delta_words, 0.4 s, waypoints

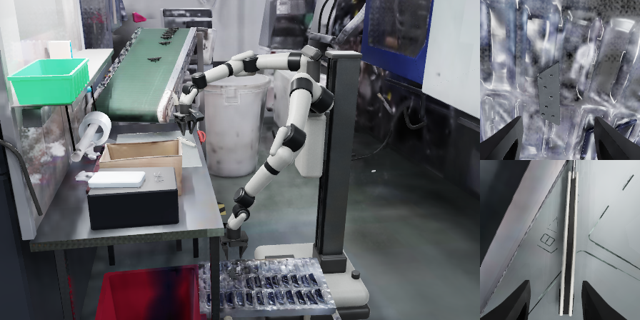R -238 575 1937, 1 100 1, -76 1 -66, 37. L -24 949 1511, 0 100 1, 97 0 23, 50. Camera 628, 0 34 94, 100 0 0

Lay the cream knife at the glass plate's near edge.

R right 1 down 1 tipaway 0 open 1 L up 14 near 4 tipnear 1 ccw 1 open 1
